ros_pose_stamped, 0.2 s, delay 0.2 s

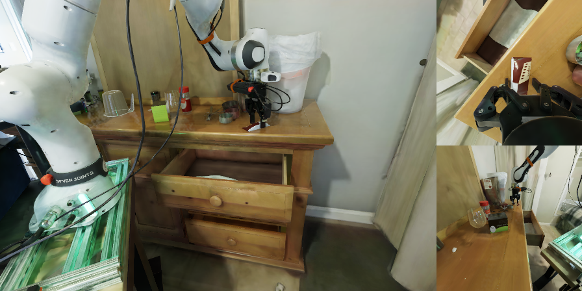R 611 153 11, -1 -4 -100, -15 99 -4, 67. Camera 222 -584 342, 25 86 -45, 95 -32 -8
pose: {position: {x: 0.6114, y: 0.1529, z: 0.0108}, orientation: {x: 0.075, y: -0.997, z: 0.019, w: 0.006}}
gripper: {position: 0.0665}

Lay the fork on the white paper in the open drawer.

pose: {position: {x: 0.6083, y: 0.1528, z: 0.0144}, orientation: {x: 0.076, y: -0.997, z: 0.020, w: 0.007}}
gripper: {position: 0.0667}
